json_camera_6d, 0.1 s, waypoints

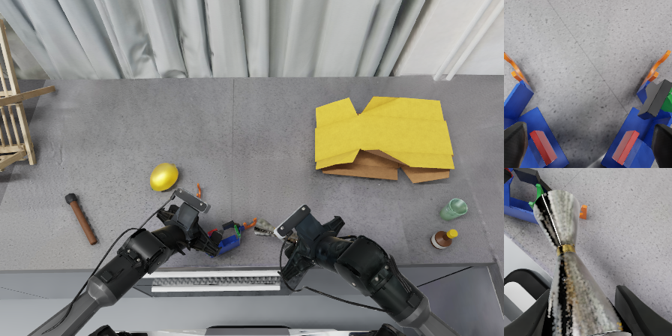R 91 155 713, -33 6 94, 73 -61 29, 42. L -114 132 798, 33 -6 94, 83 49 -26, 87. Camera 864, 0 -47 -88
{"right": {"position": [0.091, 0.155, 0.713], "rotation": [-0.595, -0.789, -0.153, 0.735, -0.611, 0.295], "gripper": 0.042}, "left": {"position": [-0.114, 0.132, 0.798], "rotation": [0.444, -0.872, -0.206, 0.835, 0.486, -0.258], "gripper": 0.087}}

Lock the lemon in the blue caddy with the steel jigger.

{"right": {"position": [0.091, 0.156, 0.713], "rotation": [-0.590, -0.792, -0.158, 0.737, -0.608, 0.294], "gripper": 0.031}, "left": {"position": [-0.116, 0.134, 0.811], "rotation": [0.453, -0.872, -0.186, 0.836, 0.488, -0.253], "gripper": 0.060}}
